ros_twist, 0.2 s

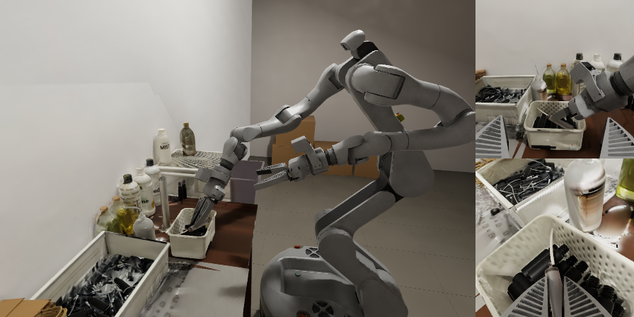R 578 279 90, 37 57 -73, 69 -70 -19, 16. L 342 277 287, 93 3 -36, 2 -100 -2, 119. Camera 283 1220 708, 13 -93 -34, -99 -14 0

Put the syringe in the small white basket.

right_twist: {linear: {x: -0.001, y: -0.007, z: -0.025}, angular: {x: -0.08, y: 0.02, z: -0.03}}
right_gripper: {position: 0.011}
left_twist: {linear: {x: 0.000, y: 0.000, z: 0.000}, angular: {x: 0.00, y: 0.00, z: 0.00}}
left_gripper: {position: 0.119}
